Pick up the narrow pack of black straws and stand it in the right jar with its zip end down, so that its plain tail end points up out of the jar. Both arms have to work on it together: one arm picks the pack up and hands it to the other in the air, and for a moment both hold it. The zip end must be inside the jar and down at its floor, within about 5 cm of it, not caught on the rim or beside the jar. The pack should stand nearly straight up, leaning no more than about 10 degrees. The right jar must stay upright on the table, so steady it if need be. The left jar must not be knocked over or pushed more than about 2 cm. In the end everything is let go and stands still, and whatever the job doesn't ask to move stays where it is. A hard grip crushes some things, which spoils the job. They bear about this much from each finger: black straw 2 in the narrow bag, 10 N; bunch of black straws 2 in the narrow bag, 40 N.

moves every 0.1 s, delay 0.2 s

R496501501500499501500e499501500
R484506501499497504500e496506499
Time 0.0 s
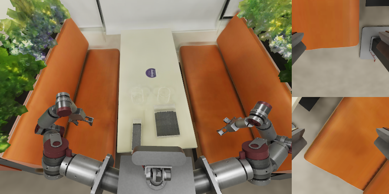C558 R629768360501595530578480560082e674725321 L396769364500600500600500497083e356721340

R470509503500494507500e494512498
R456512504500490510500e491517496
R444512505501489514500e488522493
R435511505502489517500e486526489
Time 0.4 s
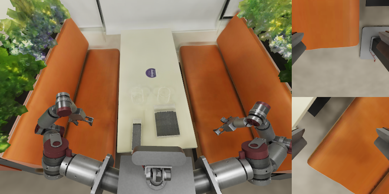C558 R618770362489594532573486567082e672729320 L396769364500600500600500497083e356721340

R429509504503488518500e484528486
R426505505504489520500e481530482
R428500507505491521500e480531477
R433496508506494521500e479531472
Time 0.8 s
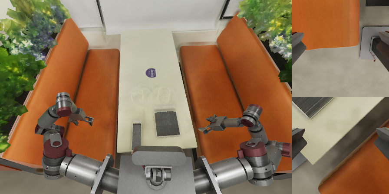C558 R589771367460585535562498578082e666739315 L396769364500600500600500497083e356721340

R440492511507497521500e478530467
R451490514508500520500e478527462
R463491516508504518500e479524459
R474492518508507516500e479520458
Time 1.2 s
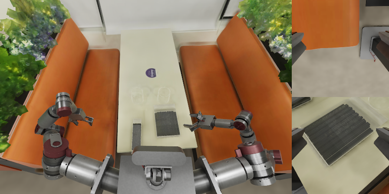C558 R564766375435563542556503583082e657750303 L396769364500600500600500497083e356721340

R486494519508508513500e479516458
R496497519508509510500e480512460
R503502517506510507500e481508463
R508505514504510505500e483506467
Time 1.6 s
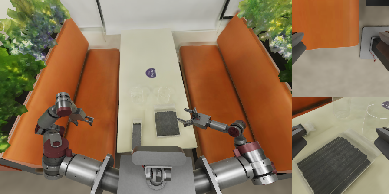C558 R559761386431541560566501575082e648757286 L396769364500600500600500497083e356721340

R509505510503509504500e487503472
R508506506502507503500e490501478
R505507502501504501500e494501487
R501506499e497500494
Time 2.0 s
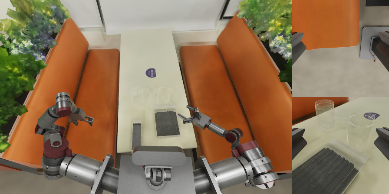C558 R562761391437533570574499568082e644759277 L396769364500600500600500497083e356721340

R499504498
R499504498
R499504498
R499503498
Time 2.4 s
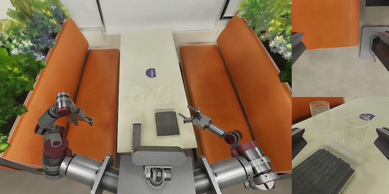C558 R563762391438533571575499566082e643759275 L396769364500600500600500497083e356721340

R499503498
R499503498
R499502499
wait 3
L504503501e503501502
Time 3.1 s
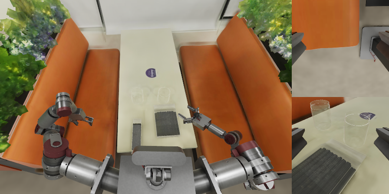C558 R563762391438533571575500566082e642759275 L396769364500600500600500497083e358722341

L515509503499499500500e511505507
L529518505498497501500e523510513
L544526506498497502500e535515517
L557531505499498502500e545517519
L567534503501499503500e554518518
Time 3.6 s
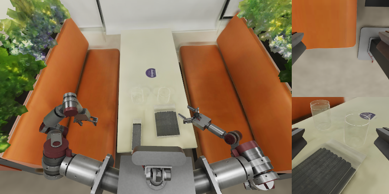C558 R563762391438533571575500566082e642759275 L407776365498600498600502502083e366725344

L575535500503499503500e562518515
L581533495505501503500e567516511
L583528490508503502500e569513505
L583522488510504500500e568510499
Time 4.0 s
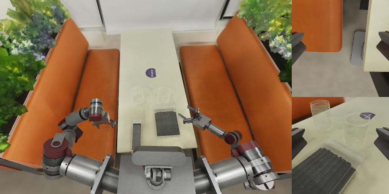C558 R563762391438533571575500566082e642759275 L437790365493600502600507506083e389732349

L581515485511504499500e565506494
L575509483512505497500e559503491
L563504483511505496500e547501489
L548501485508504497500e536499490
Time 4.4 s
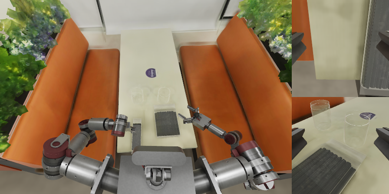C558 R563762391438533571575500566082e642759275 L472798358496598520600503502083e416735347

L529499490504503498500e522499494
L512499496e508500497
L503499499
hold
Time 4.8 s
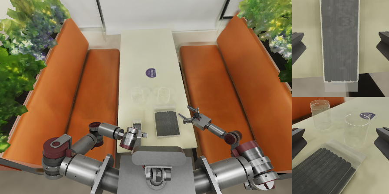C558 R563762391438533571575500566082e642759275 L483798355499597526600501499083e426735344

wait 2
L500506502
L499511505
L498513506
L498513505
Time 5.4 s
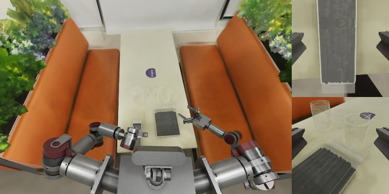C558 R563762391438533571575500566082e642759275 L483800356500597526600500500083e425736344

L498512504
L499510503
L499509503e495498504
L499509503e495497504
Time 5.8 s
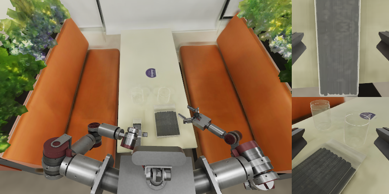C558 R563762391438533571575500566082e642759275 L483804358500597526600500500083e423736344

L498507504
L499506502
L499506502
L499506502
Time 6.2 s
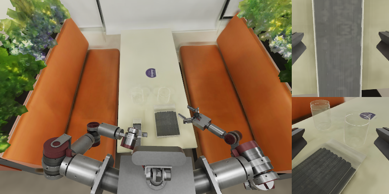C558 R563762391438533571575500566082e642759275 L483807359500597526600500500083e422736345

L499506502
L500505501
L499504501
L499503501
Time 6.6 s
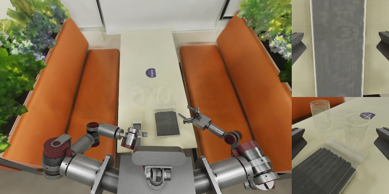C558 R563762391438533571575500566082e642759275 L483810359500597526600500500083e421737345

L499503501
L500503501
L500503501
L500503501
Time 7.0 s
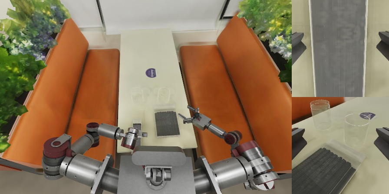C558 R563762391438533571575500566082e642759275 L483811360500597526600500500083e421737344

L499503500e497497503
L499503500e497497504
L500502502
L500502502
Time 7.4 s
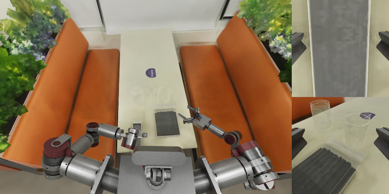C558 R563762391438533571575500566082e642759275 L483813360500597526600500499083e421737345

L500502501
L499502501
L499502501
hold
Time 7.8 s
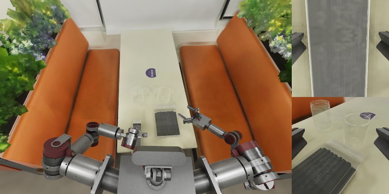C558 R563762391438533571575500566082e642759275 L483813360500597526600500499083e421736345

L500502500500500500495
L500502500500500500495
L500501500500500500494
L500501501500500500494
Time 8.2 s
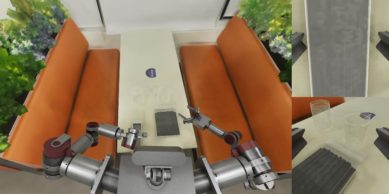C558 R563762391438533571575500566082e642759275 L483814360500597526600500500079e420737345

L499501500500500500494
L499500500500500500494
L500500500500500500494
L500500500500500500494
